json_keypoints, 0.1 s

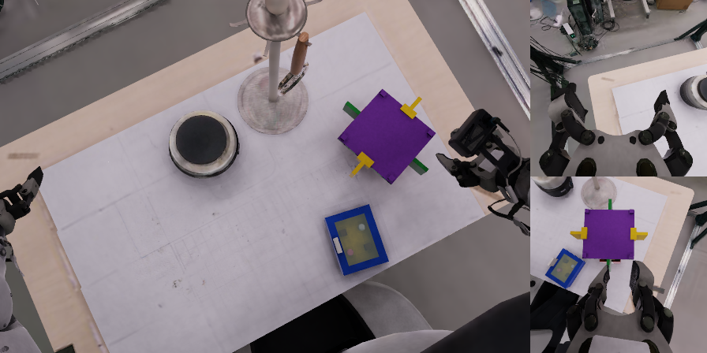R 264 -355 163, 68 26 -69, 36 -93 0, 37. L 561 336 200, 80 -23 -56, -26 -97 2, 121. Camera 230 20 1024, 16 -8 -98, -46 -89 0
{"right": {"points": [183.0, -386.6, 245.2, 254.2, -328.9, 162.8, 274.7, -381.8, 163.0]}, "left": {"points": [465.5, 363.2, 267.6, 543.0, 268.1, 202.0, 579.2, 403.9, 198.6]}}

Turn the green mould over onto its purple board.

{"right": {"points": [170.3, -379.0, 235.5, 240.5, -321.8, 151.9, 260.8, -374.0, 152.0]}}
